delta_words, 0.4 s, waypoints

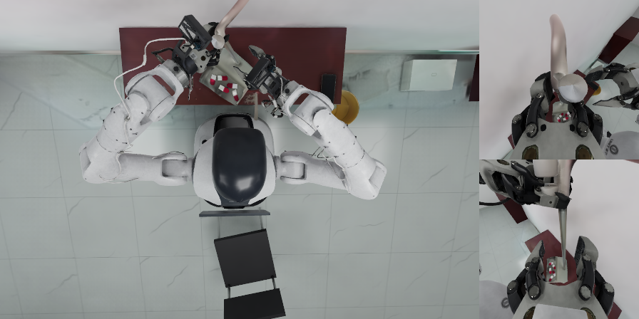R 26 780 122, -75 26 61, 62 -3 78, 61. L -32 736 175, 68 32 66, 70 -1 -72, 20. Camera 1512, 2 98 -21, 100 -2 0

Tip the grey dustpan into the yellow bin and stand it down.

R left 2 down 1 away 3 ccw 1 close 1 L up 2 near 1 tipaway 0 close 20
